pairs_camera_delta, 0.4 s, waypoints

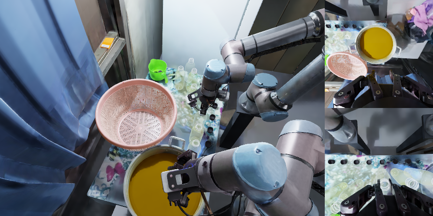R 203 18 1016, 1 55 84, -29 80 -52, 28. L 21 204 576, -49 36 80, -27 81 -53, 52. Camera 1036, 0 -55 -84

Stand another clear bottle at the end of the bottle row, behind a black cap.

R: position x=+1 y=+4 z=+3 rotation rx=+0.0 ry=+0.2 rz=+0.0 grip=-28 | L: position x=+0 y=+0 z=+0 grip=-1
